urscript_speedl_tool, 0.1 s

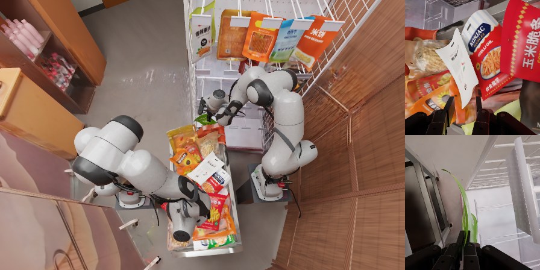R 52 1214 711, -14 98 14, 20 -11 97, 4. L -26 1103 167, 15 77 62, 7 62 -78, 33. Camera 1275, 1 91 42, 100 -1 0

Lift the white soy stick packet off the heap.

speedl(in_tool([0.000, 0.000, 0.000, 0.00, 0.00, 0.00]), a=5) # right
rq_move(255) # right
speedl(in_tool([0.003, 0.003, -0.002, 0.08, 0.31, 0.49]), a=5) # left
rq_move(161) # left
